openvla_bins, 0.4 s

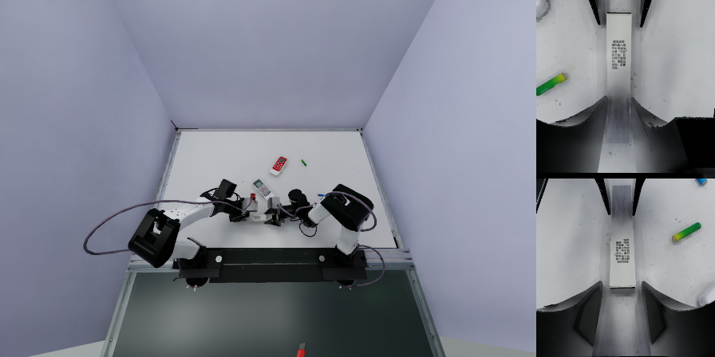R -9 185 986, -94 19 27, -3 -86 52, 44. L -103 176 969, 68 36 64, 4 85 -52, 26. Camera 957, 1 -52 -85

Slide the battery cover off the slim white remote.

128 128 128 128 128 128 117 128 128 128 128 128 128 0
